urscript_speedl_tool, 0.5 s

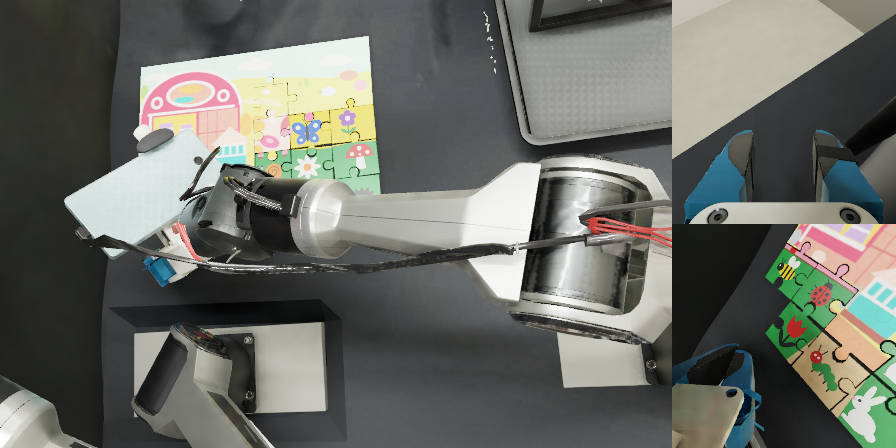R -317 675 111, -60 80 4, 63 44 64, 0. L -486 536 94, -58 73 36, 56 4 83, 52. Camera 703, -16 96 21, 99 16 0

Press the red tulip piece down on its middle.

speedl(in_tool([0.036, 0.002, -0.015, -0.07, -0.02, -0.38]), a=5) # right
rq_move(255) # right
speedl(in_tool([-0.002, 0.000, 0.003, 0.00, 0.00, 0.00]), a=5) # left
rq_move(156) # left
